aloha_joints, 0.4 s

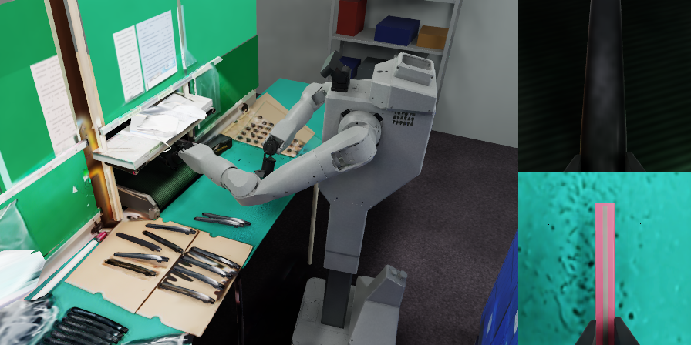R joints -60 -50 93 118 -46 -49 14, 401 -13 65, 6 46 -89, 99 -14 0, 10. L joints 61 21 -68 -60 67 35 -10, 860 5 152, 68 -35 -65, -46 -89 -1, 22. Torso joints -157. Base. Camera -55 1630 1338, 23 -79 -56, -96 -28 0
[1.069, 0.363, -1.192, -1.051, 1.173, 0.618, -0.171, 0.25, -1.040, -0.868, 1.627, 2.066, -0.809, -0.849, 0.241, 0.11, -0.157, 0.000, 0.000, 0.000]

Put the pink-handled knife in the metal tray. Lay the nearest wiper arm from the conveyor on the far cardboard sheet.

[0.966, 0.490, -1.136, -1.282, 1.243, 0.653, -0.344, 0.00, -1.113, -0.939, 1.650, 2.014, -0.758, -0.770, 0.383, 0.00, -0.157, 0.000, 0.000, 0.000]
